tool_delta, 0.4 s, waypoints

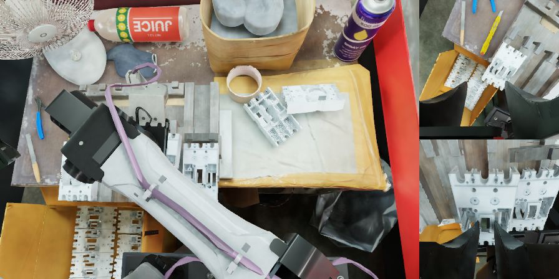R -142 549 87, 5 97 25, 100 -2 -9, 20. L -390 449 79, -24 86 44, 87 -1 49, 56. Camera 706, -7 97 23, 100 7 0

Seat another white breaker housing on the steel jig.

R491491507503499492480 L500500500500500500499
